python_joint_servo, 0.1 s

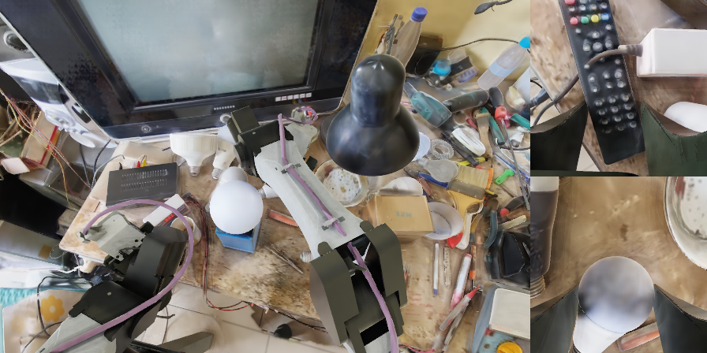R joints 37 141 125 -66 34 61, 433 16 32, 42 -37 -83, -48 -87 15, 68. L joints -13 59 18 -21 -42 -59, 213 275 23, 50 58 -65, 81 -58 11, 51. Camera 145 10 628, 44 9 -89, 20 -98 0
right.servo_j([0.651, 2.470, 2.186, -1.154, 0.588, 1.071])
right.gripper.move(0.068)
left.servo_j([-0.219, 1.022, 0.321, -0.369, -0.734, -1.030])
left.gripper.move(0.051)

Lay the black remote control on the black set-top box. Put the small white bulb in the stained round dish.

right.servo_j([0.651, 2.475, 2.206, -1.165, 0.588, 1.071])
right.gripper.move(0.059)
left.servo_j([-0.244, 1.081, 0.358, -0.408, -0.783, -1.020])
left.gripper.move(0.036)
